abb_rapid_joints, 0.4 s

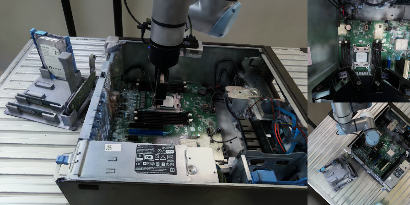R joints 56 -102 148 -137 -91 58, 313 -56 55, 0 0 -100, 100 -4 0, 67. Camera 762 -104 473, -70 5 -71, 2 100 6
MoveAbsJ [55.8,-102.3,147.6,-136.9,-90.8,58.3], vmax, fine, tool0;
g_MoveTo 66.8;

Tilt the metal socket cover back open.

MoveAbsJ [55.9,-99.3,149.1,-141.3,-90.8,58.4], vmax, fine, tool0;
g_MoveTo 66.3;
